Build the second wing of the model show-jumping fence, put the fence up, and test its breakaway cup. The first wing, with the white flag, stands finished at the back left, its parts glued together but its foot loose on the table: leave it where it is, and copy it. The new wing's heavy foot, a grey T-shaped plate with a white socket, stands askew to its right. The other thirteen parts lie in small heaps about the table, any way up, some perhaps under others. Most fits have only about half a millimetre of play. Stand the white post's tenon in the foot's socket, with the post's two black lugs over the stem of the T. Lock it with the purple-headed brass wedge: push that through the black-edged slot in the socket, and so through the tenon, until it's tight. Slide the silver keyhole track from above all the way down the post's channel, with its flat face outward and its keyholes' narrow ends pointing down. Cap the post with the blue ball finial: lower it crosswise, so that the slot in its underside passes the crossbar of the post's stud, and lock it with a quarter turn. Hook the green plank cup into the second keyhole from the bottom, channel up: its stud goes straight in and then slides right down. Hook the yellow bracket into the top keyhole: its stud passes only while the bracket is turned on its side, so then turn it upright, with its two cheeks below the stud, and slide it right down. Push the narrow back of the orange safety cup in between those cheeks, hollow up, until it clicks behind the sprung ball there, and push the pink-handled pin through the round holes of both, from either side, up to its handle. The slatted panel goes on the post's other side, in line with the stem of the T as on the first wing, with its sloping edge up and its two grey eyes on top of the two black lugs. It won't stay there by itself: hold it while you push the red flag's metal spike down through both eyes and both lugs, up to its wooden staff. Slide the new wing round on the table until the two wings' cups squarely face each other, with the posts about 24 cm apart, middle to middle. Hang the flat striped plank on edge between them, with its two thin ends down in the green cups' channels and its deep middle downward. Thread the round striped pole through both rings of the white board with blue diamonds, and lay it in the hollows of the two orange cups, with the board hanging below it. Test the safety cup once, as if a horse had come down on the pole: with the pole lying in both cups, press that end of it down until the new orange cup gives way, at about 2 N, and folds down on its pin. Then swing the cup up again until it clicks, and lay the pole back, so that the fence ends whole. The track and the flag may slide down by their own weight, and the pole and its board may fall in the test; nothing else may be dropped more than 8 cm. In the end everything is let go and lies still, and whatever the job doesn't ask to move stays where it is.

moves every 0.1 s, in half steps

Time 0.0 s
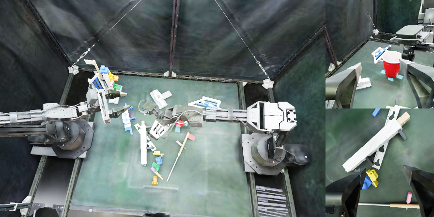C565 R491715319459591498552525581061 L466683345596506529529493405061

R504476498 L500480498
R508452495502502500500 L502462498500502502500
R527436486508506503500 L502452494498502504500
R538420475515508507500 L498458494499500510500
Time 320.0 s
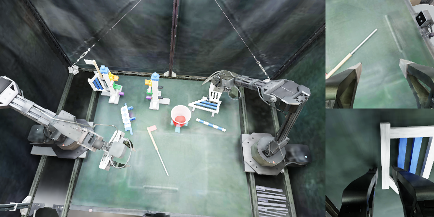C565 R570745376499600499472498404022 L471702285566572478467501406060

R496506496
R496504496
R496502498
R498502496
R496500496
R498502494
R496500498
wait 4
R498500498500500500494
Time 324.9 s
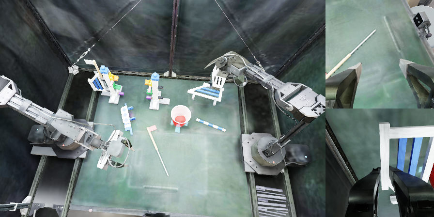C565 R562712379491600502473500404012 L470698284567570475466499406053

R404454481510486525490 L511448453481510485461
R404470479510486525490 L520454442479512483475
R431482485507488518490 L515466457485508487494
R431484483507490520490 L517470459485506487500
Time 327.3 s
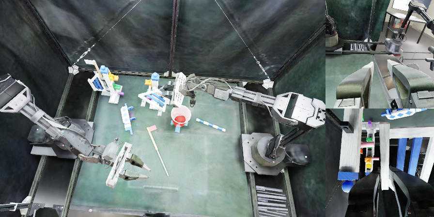C565 R495690357422558522479509403012 L491670267595505469471475408022

R444484448502506528490 L514486525495478484500
R448484442500510528490 L512492533497474486500
R450482441500516532490 L513496545497468484500
R462494451500510522490 L506498534497476488500
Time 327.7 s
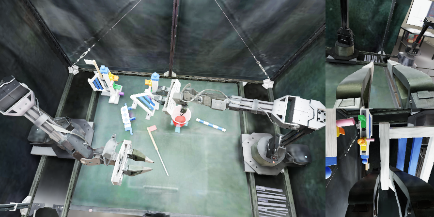C565 R486683349414541529470506405012 L493668274599494486485474405022

R472498448500514522490 L501500536501474490500
R478500449500520524490 L499506546503468492500
R488500445502528526490 L494512557505460492500
R496508438502530524490 L490512563505458492500
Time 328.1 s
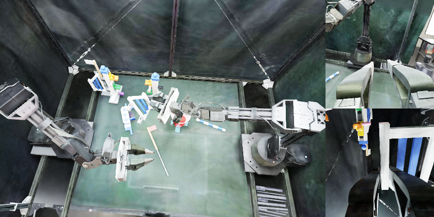C565 R483678342413525542457500410012 L494668283599488506503475403022

R514518445501534520490 L482512561507458491500
R529522452503534516490 L478514562510458493500
R545526453505536510490 L472516560514458495500
R557530456507538508490 L470520558514458497500
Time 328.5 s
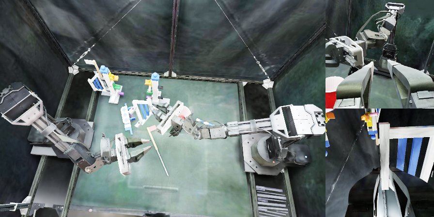C565 R488677336422514561438495422012 L490669295593482531527480406022

R569534457508540503490 L466522555516462499500
R575536459510538499490 L465520549516464499500
R560532466508528495490 L474516534512474501500
R552528470508522493490 L476520534512476501500
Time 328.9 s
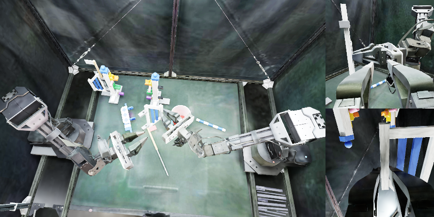C565 R499679331436509576423494437012 L486672303585478548546486412022

R546526475508518493490 L480522535514476501500
R542526475509514491490 L480526535514476501500
R525524478507506491490 L488518525510484501500
R511520483505502492490 L498518522504490502500
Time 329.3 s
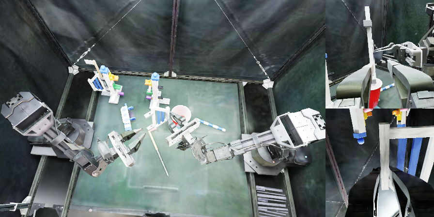C565 R505680329443508582418496443012 L483675307579475556555491417022

R503520486506498494490 L505520520
R501518486506498494490 L507520516
R499520486505498492490 L507518518
R499518484506496494490 L507516514
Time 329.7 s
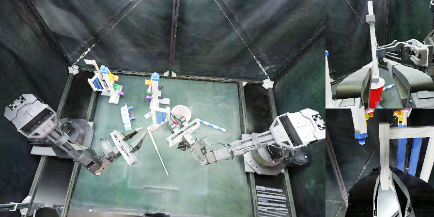C565 R505681328444508582417497444012 L485678310578475557557491418022

R499514488504496496490 L509516511
R499508492 L507516512
R500506498 L505514510
L503512508
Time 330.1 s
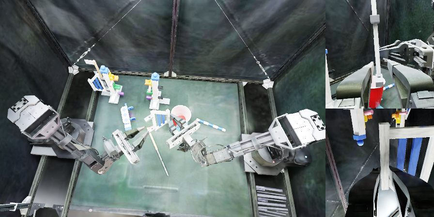C565 R505682327443508581418500442012 L486679311578475557557491418022

L500508506
L498506504
L498504504
L498504504
L498504504
L498502504
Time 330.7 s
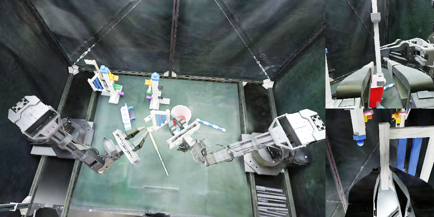C565 R505682327443508581418500442012 L486680311578475557557492418022

hold
hold
hold
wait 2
L511494507500498500500
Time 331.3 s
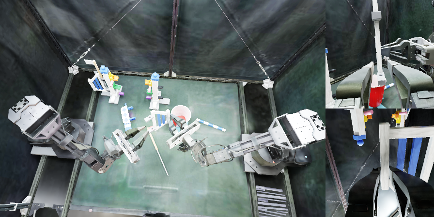C565 R505682327443508581418500442012 L486681312579475557557492418022

L521490517
L532486522
L532482522
L527484516
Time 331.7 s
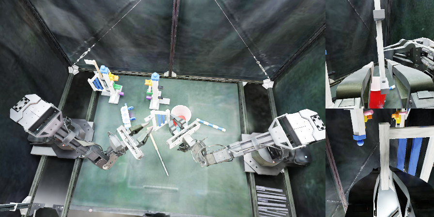C565 R505682327443508581418500442012 L490680316578476558558493419022

L523484510
L517484507
L514486505
L514486505
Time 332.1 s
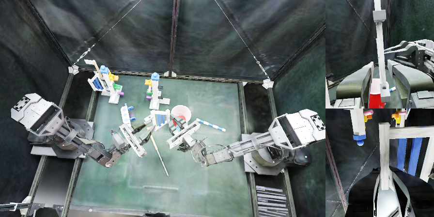C565 R505682327443508581418500442012 L493679317578476557558493419022

L517486507
L514484505
L512486503
L510486503
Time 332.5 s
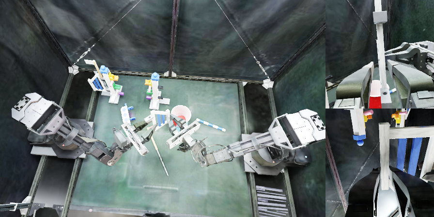C565 R505682327443508581418500442012 L495679319578476557558493419022

L508488501
L506488500
L506488498
L504488498
L504490498
L504492498502498498494
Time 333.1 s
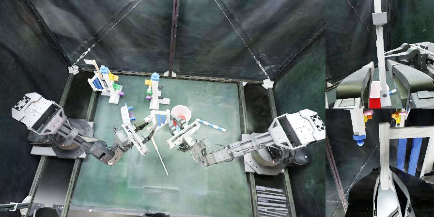C565 R505682327443508581418500442012 L495678319578476558558493419020

L504490498502498498494
L502494498
hold
hold
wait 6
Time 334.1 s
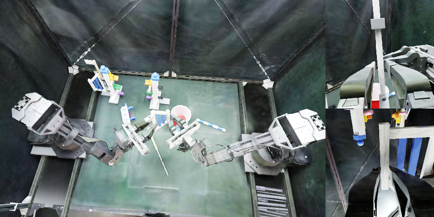C565 R505682327443508581418500442012 L495677319578475558558493419016

L500502502500500500484
L500502500500500500484
L500502498500500500493
L500502500500500500493
L500502500498500500493
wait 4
R500498500500500500514
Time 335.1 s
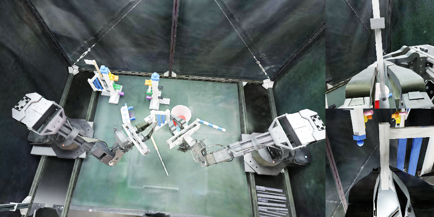C565 R505682327443508581418500442012 L496677319577475558558493419008

R500498500500500500511
R500498500500500500509
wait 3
R504498494
R507498489
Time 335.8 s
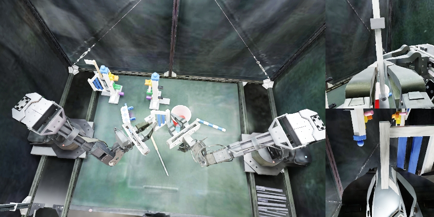C565 R506682327443508582418499443022 L496677319577476558559492419008

R515496481
R520496471
R522494468
R522492472
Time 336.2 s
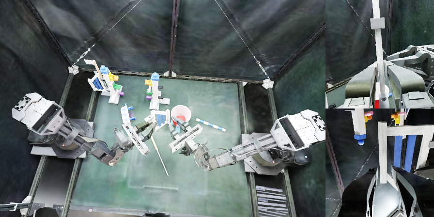C565 R508682323443508582418499443022 L496677319577475558558492419008

R519492479
R513494485
R513494489
R513496487
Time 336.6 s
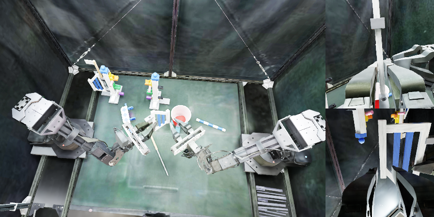C565 R510682321443508582418499443022 L496677319577475558558492419008

R513494485
R513496483
R511496485
R509494489
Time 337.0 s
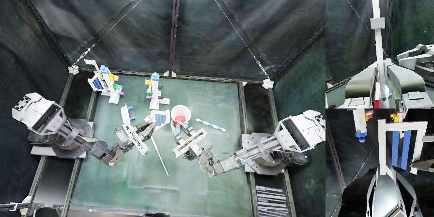C565 R511682319443508582418499443022 L496677319577475558558492419008

R506496496
R504496496
R504498498
R504496498
R504498498
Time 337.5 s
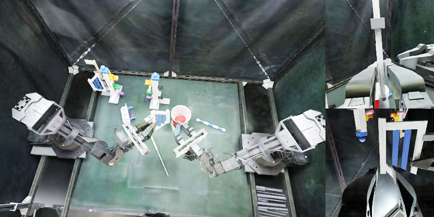C565 R512681318443508582418499443022 L496677319577475558558492419008

hold
hold
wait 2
R509488491500502494500
R521478480497502490500
